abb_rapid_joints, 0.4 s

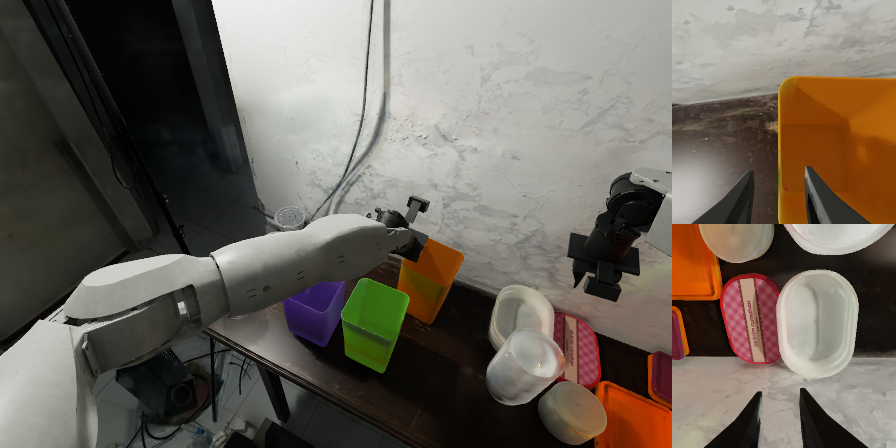R joints -76 -71 89 98 14 30 84, 539 -425 296, -7 -12 -99, 51 85 -13, 23. L joints 64 21 -86 -78 90 35 -28, 704 -118 223, 51 -39 -77, -57 -82 3, 31. Torso joints -127. Base. Camera 156 60 832, 71 0 -70, 0 -100 0
T_ROB_R: MoveAbsJ [-76.1,-70.6,89.3,97.9,13.9,30.3,83.7], vmax, fine, tool0;
T_ROB_R: g_MoveTo 23.3;
T_ROB_L: MoveAbsJ [64.3,20.7,-85.9,-77.6,90.5,35.1,-28.1], vmax, fine, tool0;
T_ROB_L: g_MoveTo 30.8;
Set_torso [-126.6];
Set_base [0.0,0.0,0.0];

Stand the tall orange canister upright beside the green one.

T_ROB_R: g_MoveTo 23.8;
T_ROB_L: MoveAbsJ [64.2,20.7,-86.2,-77.5,90.5,34.8,-27.9], vmax, fine, tool0;
T_ROB_L: g_MoveTo 32.3;
